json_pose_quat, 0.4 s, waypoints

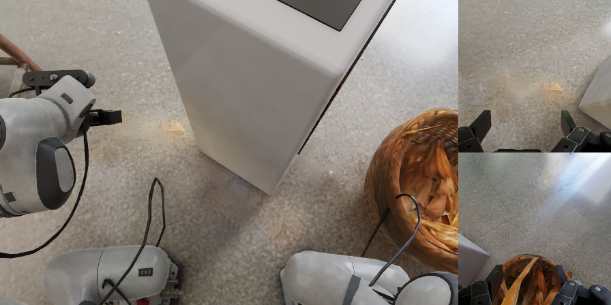R 347 -592 683, 49 1 -87, 1 -100 -1, 67. L 350 314 380, 47 -1 -88, 3 -100 3, 86. Camera 43 -19 1074, 31 3 -95, 4 -100 -2
{"right": {"position": [0.347, -0.592, 0.683], "rotation": [0.005, -0.967, -0.002, -0.254], "gripper": 0.067}, "left": {"position": [0.350, 0.314, 0.380], "rotation": [0.012, 0.970, 0.021, 0.243], "gripper": 0.086}}

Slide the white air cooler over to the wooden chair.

{"right": {"position": [0.412, -0.489, 0.661], "rotation": [0.093, -0.978, 0.072, -0.171], "gripper": 0.007}, "left": {"position": [0.351, 0.291, 0.389], "rotation": [0.064, 0.966, -0.033, 0.250], "gripper": 0.026}}
